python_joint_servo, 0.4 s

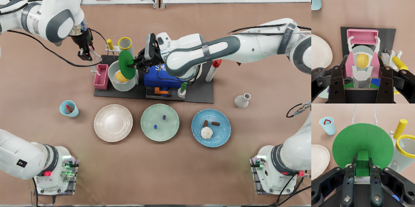R joints 2 51 61 -110 20 185 -74, 430 139 193, 6 84 -55, 100 -7 0, 23. L joints -26 -9 0 -131 1 123 -114, 447 326 257, 0 1 -100, 100 -4 0, 49. Camera -81 26 1034, 34 1 -94, 0 -100 -1
right.servo_j([0.029, 0.898, 1.073, -1.917, 0.356, 3.233, -1.291])
right.gripper.move(0.023)
left.servo_j([-0.457, -0.164, -0.001, -2.287, 0.023, 2.146, -1.982])
left.gripper.move(0.049)

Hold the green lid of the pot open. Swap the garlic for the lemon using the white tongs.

right.servo_j([0.403, 0.729, 0.678, -1.717, 0.368, 3.001, -1.038])
right.gripper.move(0.000)
left.servo_j([-0.457, -0.123, 0.007, -2.363, 0.009, 2.265, -1.942])
